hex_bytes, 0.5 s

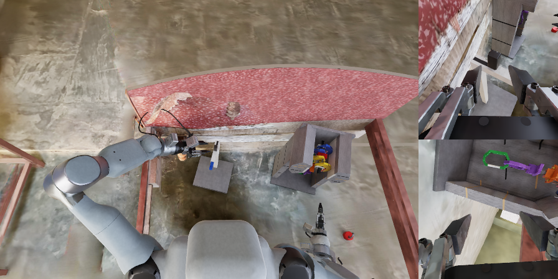R 584 1326 194, 26 27 93, -25 -91 33, 69. L -8 1080 436, 79 57 22, 27 0 -96, 38. Camera 1549, 0 91 40, 100 0 0

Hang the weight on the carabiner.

66854177CA3E82A5C0503800800800800800800A45
